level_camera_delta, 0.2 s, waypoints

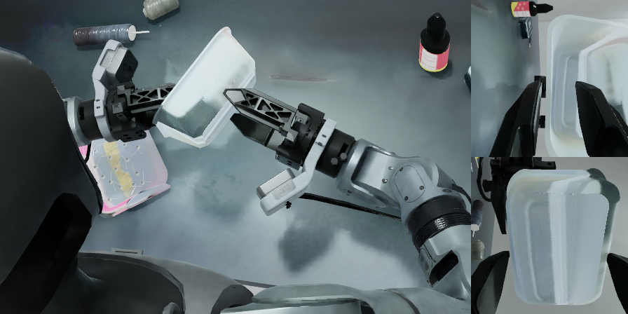R -136 572 295, -86 -23 46, 19 -97 -14, 77. L -199 598 324, 99 2 12, 3 -100 -7, 27. Camera 715, -22 90 37, 97 23 0

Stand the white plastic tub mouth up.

R500500500500500500483 L510504499498500500499
